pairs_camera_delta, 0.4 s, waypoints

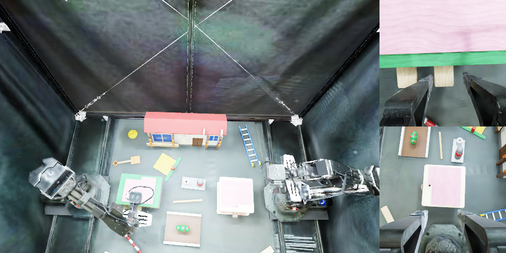R 292 206 901, -47 38 80, 1 -90 43, 37. L -229 387 1119, 3 7 100, 100 9 -3, 41. Camera 1238, 2 -43 -90

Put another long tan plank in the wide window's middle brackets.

R: position x=+0 y=+0 z=+0 rotation rx=+0.1 ry=+0.0 rz=+0.1 grip=+1 | L: position x=-3 y=-2 z=+10 rotation rx=+0.4 ry=-0.6 rz=+0.1 grip=-8
